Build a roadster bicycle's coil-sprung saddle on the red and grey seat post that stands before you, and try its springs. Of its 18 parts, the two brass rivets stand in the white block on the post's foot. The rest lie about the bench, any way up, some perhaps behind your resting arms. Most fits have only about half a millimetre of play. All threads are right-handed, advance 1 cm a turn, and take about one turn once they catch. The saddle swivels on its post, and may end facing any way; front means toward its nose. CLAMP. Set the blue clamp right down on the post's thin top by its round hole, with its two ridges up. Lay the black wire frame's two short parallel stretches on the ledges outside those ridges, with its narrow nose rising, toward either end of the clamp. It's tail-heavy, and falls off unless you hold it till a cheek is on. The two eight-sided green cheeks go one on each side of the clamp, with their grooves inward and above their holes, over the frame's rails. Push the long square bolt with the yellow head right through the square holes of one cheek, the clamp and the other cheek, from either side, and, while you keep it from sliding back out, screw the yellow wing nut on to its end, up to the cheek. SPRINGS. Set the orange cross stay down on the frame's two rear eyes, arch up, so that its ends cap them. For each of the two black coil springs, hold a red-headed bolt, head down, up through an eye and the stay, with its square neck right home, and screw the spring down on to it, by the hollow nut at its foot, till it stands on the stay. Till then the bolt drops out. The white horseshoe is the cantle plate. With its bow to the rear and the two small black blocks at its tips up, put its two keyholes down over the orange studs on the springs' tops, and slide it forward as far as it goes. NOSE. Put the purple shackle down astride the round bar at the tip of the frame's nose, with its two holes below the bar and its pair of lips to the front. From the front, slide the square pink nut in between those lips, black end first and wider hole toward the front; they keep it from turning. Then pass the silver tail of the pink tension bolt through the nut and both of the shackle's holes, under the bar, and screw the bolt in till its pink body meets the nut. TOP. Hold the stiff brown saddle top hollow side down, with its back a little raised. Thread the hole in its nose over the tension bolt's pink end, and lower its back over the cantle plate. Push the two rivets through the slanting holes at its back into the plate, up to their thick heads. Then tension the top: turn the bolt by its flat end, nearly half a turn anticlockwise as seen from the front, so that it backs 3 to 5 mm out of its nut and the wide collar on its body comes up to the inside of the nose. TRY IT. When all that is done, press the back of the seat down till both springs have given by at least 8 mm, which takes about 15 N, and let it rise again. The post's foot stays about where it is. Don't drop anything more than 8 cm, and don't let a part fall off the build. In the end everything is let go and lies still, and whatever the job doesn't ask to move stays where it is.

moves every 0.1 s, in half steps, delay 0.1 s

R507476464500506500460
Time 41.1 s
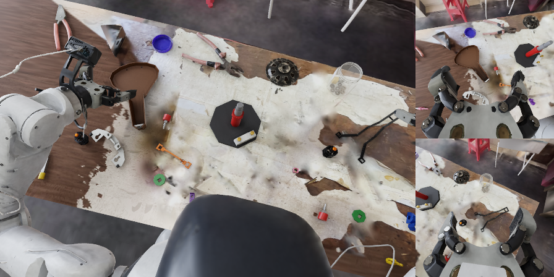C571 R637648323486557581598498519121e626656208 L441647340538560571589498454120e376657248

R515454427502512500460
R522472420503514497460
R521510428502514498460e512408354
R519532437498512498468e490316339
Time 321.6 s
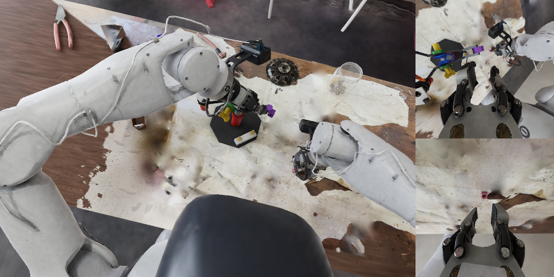C571 R577701292500600498597500478031e614611229 L534645319565576502556454431029e425591277

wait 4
R500520500
R500538502
R500540498496502501500
R500532498
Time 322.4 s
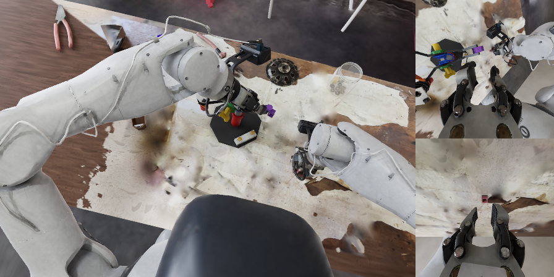C571 R577705293500600499597500477031e614612231 L534645319565576502556454431029e425591277

R500526498
R500522498
R500518498e491494508
R500512498e489488506
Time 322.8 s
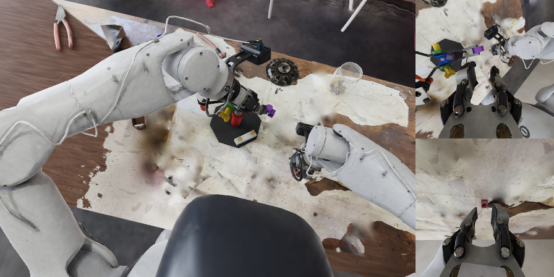C571 R577710293499600498597500477031e613615232 L534645319565576502556454431029e425591277

R504508499
R502512500
R500516500
R500516498
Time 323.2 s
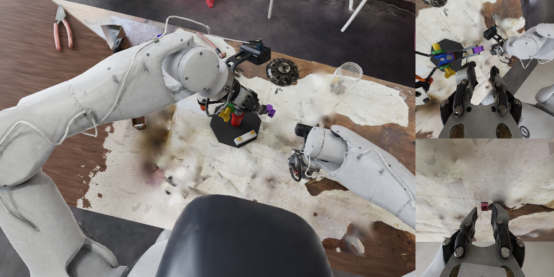C571 R577713293500600498597500477031e612614234 L534645319565576502556454431029e425591277

R500508498498500500469
R500504498500500500469
R502502498500500500482
R499502496498500500486e496492501
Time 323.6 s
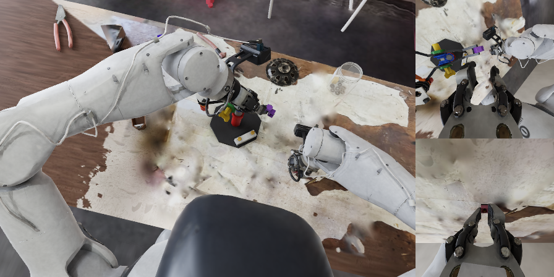C571 R577714293500600498597500477014e612614234 L534645319565576502556454431029e425591277

R499502496498500500486e496492501
R502502498500500500486
hold
hold
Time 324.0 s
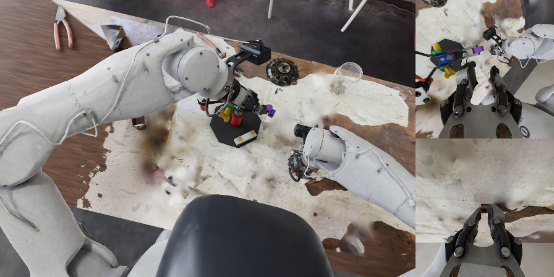C571 R577714293499600498597500477014e612614234 L534645319565576502556454431029e425591277

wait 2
R502472498
R502444498
R496428509509494502490
R491430514518490506490
